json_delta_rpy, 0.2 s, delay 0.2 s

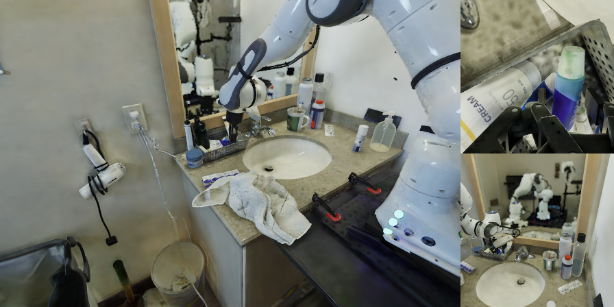R 667 120 26, 13 8 -99, -87 49 -7, 46. Camera -103 602 523, 73 -45 -52, -54 -84 -3

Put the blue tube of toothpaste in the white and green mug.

{"arm": {"grip": 0.48}}
